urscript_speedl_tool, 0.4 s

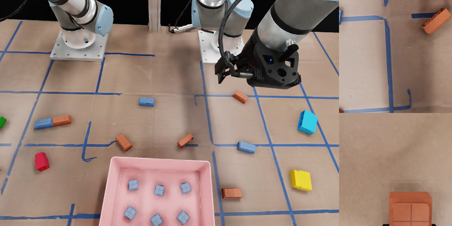R -565 687 153, 0 100 0, 49 0 87, 32. L 204 400 329, -6 99 15, -100 -6 2, 88. Camera 714, 5 87 49, 100 -6 0

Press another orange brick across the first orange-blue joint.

speedl(in_tool([-0.001, 0.001, 0.001, 0.00, 0.00, 0.00]), a=5) # right
rq_move(254) # right
speedl(in_tool([0.000, 0.000, 0.000, 0.00, 0.00, 0.00]), a=5) # left
rq_move(0) # left
